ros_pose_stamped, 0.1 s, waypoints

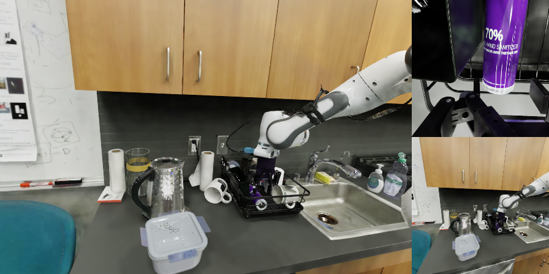R 545 -114 240, -6 9 -99, -38 -92 -6, 60. Camera 55 516 670, 80 -54 -26, -55 -84 6
pose: {position: {x: 0.5446, y: -0.1139, z: 0.2404}, orientation: {x: -0.979, y: 0.194, z: 0.039, w: 0.040}}
gripper: {position: 0.0599}

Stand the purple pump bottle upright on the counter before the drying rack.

pose: {position: {x: 0.5476, y: -0.1115, z: 0.2324}, orientation: {x: -0.978, y: 0.204, z: 0.036, w: 0.041}}
gripper: {position: 0.0586}
